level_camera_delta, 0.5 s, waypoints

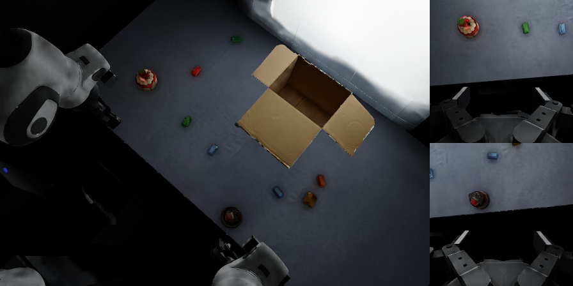R 56 776 -19, 11 97 23, 68 10 -73, 85. L -264 757 334, 12 98 13, 69 1 -73, 85. Camera 998, 0 95 31, 100 0 0

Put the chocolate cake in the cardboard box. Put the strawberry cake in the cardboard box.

R491579597531485484500 L515539573503447493500
